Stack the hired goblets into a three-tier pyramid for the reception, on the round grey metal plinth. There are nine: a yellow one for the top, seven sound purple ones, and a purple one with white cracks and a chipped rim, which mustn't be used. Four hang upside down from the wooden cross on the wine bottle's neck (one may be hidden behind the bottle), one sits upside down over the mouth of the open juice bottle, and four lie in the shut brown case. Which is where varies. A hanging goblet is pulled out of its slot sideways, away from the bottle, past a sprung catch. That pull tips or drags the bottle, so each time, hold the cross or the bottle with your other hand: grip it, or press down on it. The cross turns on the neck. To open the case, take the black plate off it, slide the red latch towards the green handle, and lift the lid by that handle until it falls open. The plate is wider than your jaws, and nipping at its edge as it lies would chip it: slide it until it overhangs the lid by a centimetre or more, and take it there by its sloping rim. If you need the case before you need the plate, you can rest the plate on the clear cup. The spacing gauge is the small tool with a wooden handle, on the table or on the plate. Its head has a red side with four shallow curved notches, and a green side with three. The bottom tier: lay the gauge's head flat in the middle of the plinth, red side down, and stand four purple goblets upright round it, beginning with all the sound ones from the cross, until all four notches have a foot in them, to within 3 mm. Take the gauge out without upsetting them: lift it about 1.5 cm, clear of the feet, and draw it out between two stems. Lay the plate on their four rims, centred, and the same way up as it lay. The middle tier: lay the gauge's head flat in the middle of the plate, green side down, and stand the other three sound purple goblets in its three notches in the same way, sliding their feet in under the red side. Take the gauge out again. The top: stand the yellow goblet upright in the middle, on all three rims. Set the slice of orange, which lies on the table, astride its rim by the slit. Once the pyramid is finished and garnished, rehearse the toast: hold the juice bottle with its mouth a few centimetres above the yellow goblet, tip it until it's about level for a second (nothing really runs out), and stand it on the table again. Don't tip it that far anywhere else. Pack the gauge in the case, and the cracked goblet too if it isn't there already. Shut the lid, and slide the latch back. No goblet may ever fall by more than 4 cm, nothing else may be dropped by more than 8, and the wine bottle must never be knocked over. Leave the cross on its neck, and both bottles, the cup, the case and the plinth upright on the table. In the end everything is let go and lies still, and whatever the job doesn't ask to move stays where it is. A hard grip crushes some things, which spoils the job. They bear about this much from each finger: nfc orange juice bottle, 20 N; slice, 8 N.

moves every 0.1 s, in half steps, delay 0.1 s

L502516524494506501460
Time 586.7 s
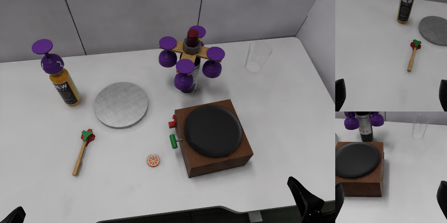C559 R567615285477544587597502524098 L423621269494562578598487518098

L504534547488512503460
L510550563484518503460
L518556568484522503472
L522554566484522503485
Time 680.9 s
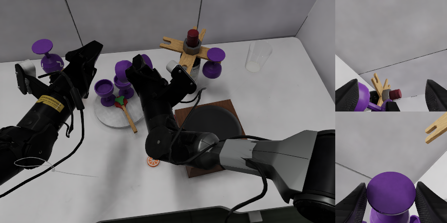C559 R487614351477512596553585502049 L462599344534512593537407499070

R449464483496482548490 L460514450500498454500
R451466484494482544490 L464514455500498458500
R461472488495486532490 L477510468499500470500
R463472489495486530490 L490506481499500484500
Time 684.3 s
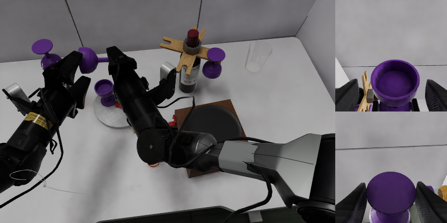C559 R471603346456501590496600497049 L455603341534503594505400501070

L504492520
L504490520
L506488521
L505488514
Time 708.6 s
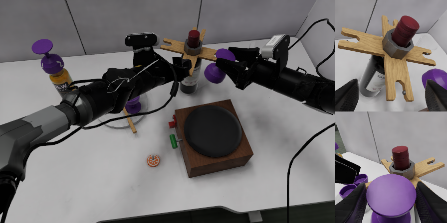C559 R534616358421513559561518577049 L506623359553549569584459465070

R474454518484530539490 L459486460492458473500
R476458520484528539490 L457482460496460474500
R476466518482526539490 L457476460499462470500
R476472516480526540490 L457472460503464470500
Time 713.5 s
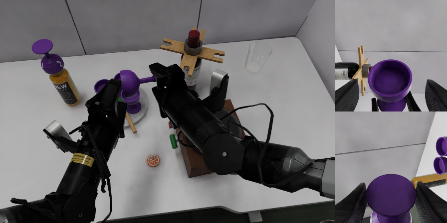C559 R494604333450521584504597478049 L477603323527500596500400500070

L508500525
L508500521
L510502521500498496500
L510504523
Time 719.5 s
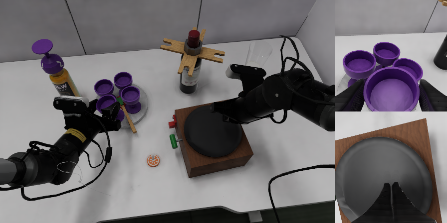C559 R537640329476593528597523504000 L461643342531539587595482474056

R544522498486486475500 L489524527502508524490
R544522498486486475500 L487524529502508526490
R536518497488490481500 L490518521500504518490
R533516495489490485500 L497518514499502510490
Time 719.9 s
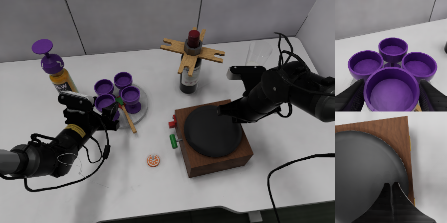C559 R543643329486597522599512511000 L458647346529542586595496469056

R528514497489492487500 L501518510
R526514496489492487500 L503516510
R526514496489492487500 L503514510
R527514494491492487500 L505510511
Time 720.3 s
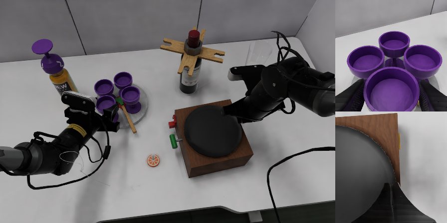C559 R547644330491598518599506516000 L458650346529545585595499468056

R527514494491492487500 L505510512
R523512494491494489500 L505506512
R516510495493496491500 L503502510
R512510495492498495500 L501498510
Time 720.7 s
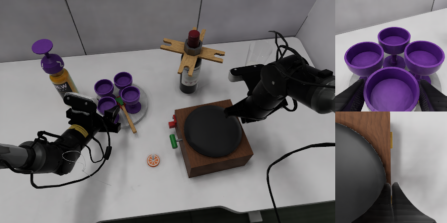C559 R549644330495599516598502520000 L458652347529545584595499468056

R509508495494500495500 L501496508
R509508495494500497500 L501496508
R507508495 L501496508
R507508495 L501498506
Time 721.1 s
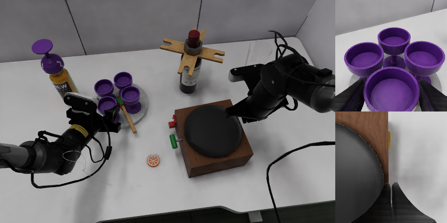C559 R550645330496599516598501521000 L459652347529545585595500468056

R505506494 L502498504
R502504496
hold
hold
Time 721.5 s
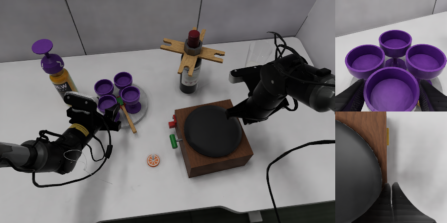C559 R551645329497599514598500520000 L459652348528544585595499469056

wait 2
R500512502 L502502502502500502490
R502524504 L504506504
R502534504 L505506507
R499538506 L505506507
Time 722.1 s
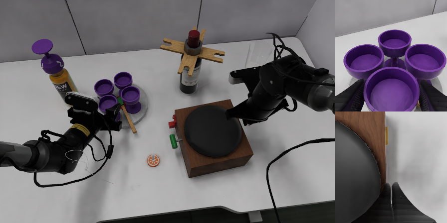C559 R551647329497599512598500520000 L459652348528543586595499469056

R497528506 L505504507
R498516504 L503506506
R500508504 L504504504
R500504502
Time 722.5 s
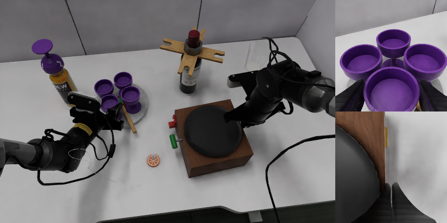C559 R551651330497599512598500520000 L460653349528543586595500469056

R490504499
R478504496
R472504495
R468502495
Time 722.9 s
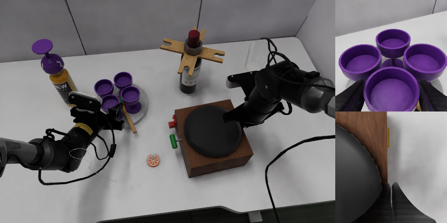C559 R550651330497599512598500521000 L460654349528543586595500469056

R468502495
R466500497
R464498497
R464498497
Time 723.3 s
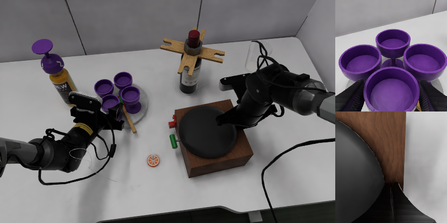C559 R546652328498599512598500521000 L460654349528543586595500469056

R474498500
R484498501
R490498501
R492498501
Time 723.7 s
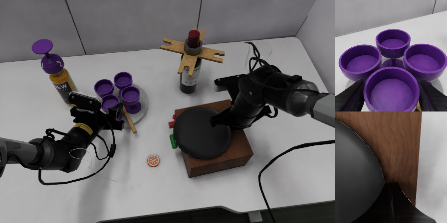C559 R543652328497599512598500521000 L460654349528543586595500469056

R496490502
R498482504
R500478502
R502478500
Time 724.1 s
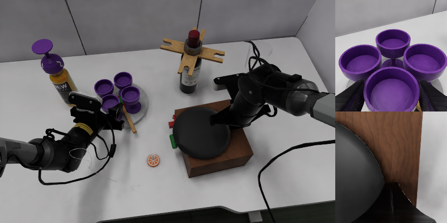C559 R542651328497599513598500521000 L460654349528543586595500469056

R504478498
R504474498
R504472500
R504476500
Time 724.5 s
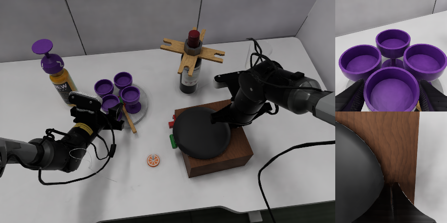C559 R542649328498599513598500520000 L460654349528543586595500469056

R502482500
R502488498
R502490498
R502490500
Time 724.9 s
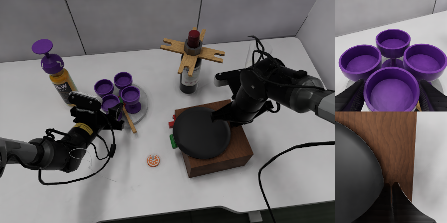C559 R542647329498599513598500521000 L460654349528543586595500469056

R500490500
R500492500
R500494500
hold
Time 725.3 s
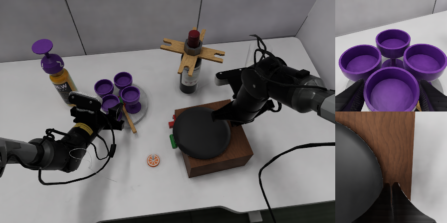C559 R543646329497599513598500521000 L460654349528543586595500469056

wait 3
L502502502
L504504502
L504506502
L502504502
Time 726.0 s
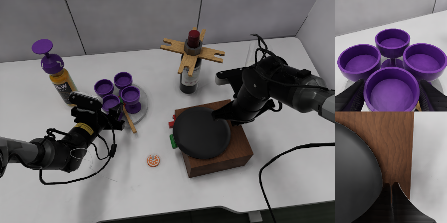C559 R543646329497599513598500521000 L460654350528543586595500469056

hold
hold
hold
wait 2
R477492514506498499536 L500502500500500502516
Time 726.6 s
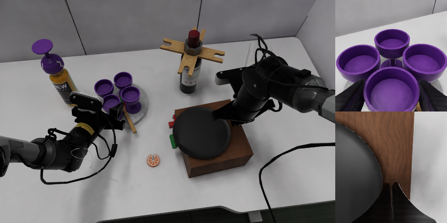C559 R543646329497599513598500521000 L461654350528543586595500469056

R455482528514496499536 L500504500500500502516
R433480534520494500526 L500504500500500500511
R426486535520494498506
R429490534520494498500
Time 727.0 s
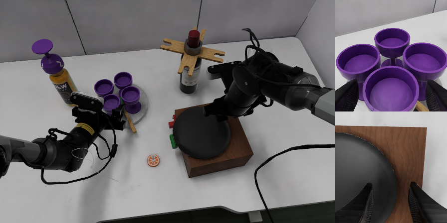C559 R536642332496598519597499523035 L461655350528543586595501469070

R421496533522494500500 L497496490
R415500528522494500500 L496492482
R413504526522494502500 L492490475
R410510520520494502500 L487486469
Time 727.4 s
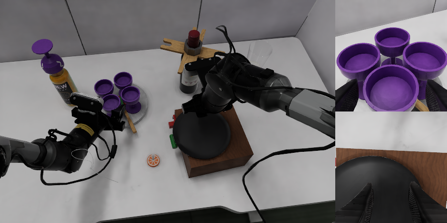C559 R523641336496596529597496526036 L460655349528543586595501469070

R408516516520494504500 L481482464500504502500
R411520510520492504500 L479480462
R411524506520492504500 L469482465504510502500
R409528502518492506500 L459486468506514503500
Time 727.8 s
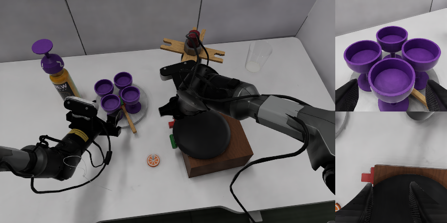C559 R510644337494593537596495529036 L458652344529543585594502467070

R412530500518492506500 L453486470506516503500
R412536496515490507500 L457486470506520503500
R412538494515488509500 L459488470506522505500
R414538492515488509500 L462492472506522505500
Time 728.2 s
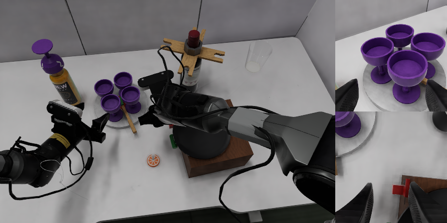C559 R497649336490589544595495532036 L450650341535541584591505460070

R423536491513488509500 L464496473504522502500
R433532490511488509500 L466496475502520502500
R443528491509490509500 L472498475500518500500
R451524491507490509500 L478502478498516500500
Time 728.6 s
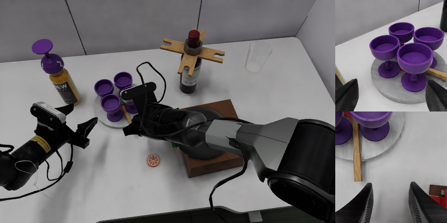C559 R486654335485586548593496537036 L444650338543539581586508450070

R464516495505492507500 L487500485498510500500
R470514495504494504500 L487500491498510500500
R472512495504494504500 L482498494500508500500
R472514493504494504500 L478498494500508500500
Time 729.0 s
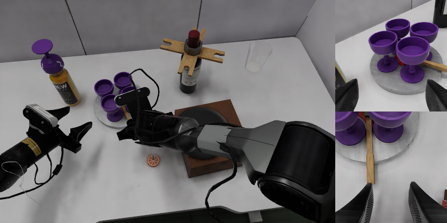C559 R482657334481585549592498538036 L441650336548540578583509444070

R474514494504492504500 L481500492498508498500
R474514494504492504500 L483502492498506498500
R474514494504492504500 L482504494498506498500
R476514494504494502500 L484504495498506498500
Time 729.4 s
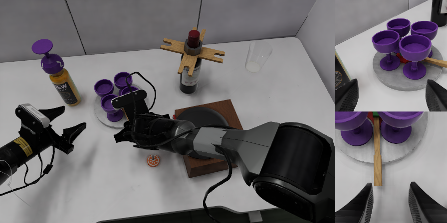C559 R480658333479584550592499540036 L438649335552540576580509441070

R482510494504494502500 L490502495
R486506495 L496502496
R488504497 L498502496
R490506495
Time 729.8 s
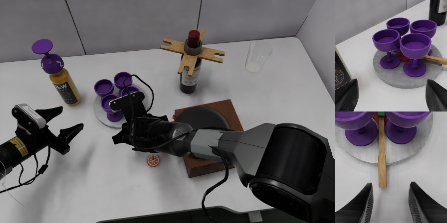C559 R478659333478584550591499541036 L436649335553539575579509439070

R490506495
R492506495
R496508496
R500506498
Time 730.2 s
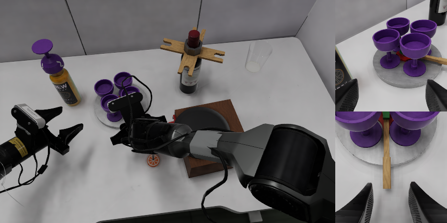C559 R477659333476583551591500542036 L436649334554539575579508439070

R502504498
hold
hold
hold
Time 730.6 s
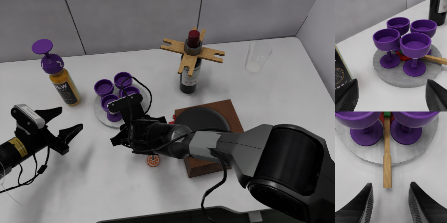C559 R477660333476583551590500543036 L436649334554539575579508439070

hold
L525512514498494498460
L548522528494488495460
L544522528496488496460
L546532522492486499463
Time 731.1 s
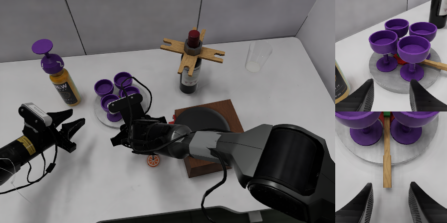C559 R477660333476583551590500543036 L441651337553539575581504441031

L550540521490484501476
L553542517490484501494
L547544510490484503500
L540540506490484503500
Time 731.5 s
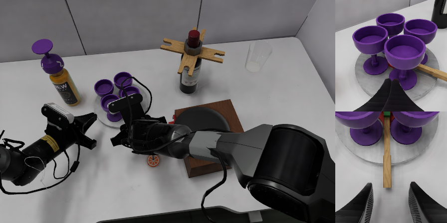C559 R477660333476583551590500543036 L450656340548542577585500447000

L532534501489488505500
L523528508494492503500
L517522514496494504500
L512518517
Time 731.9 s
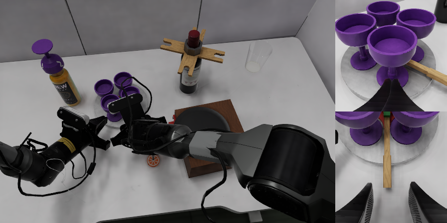C559 R477660333476583551590500543036 L455662340543546578588498452000

L507512513
L505510511
L507510511
L509510513
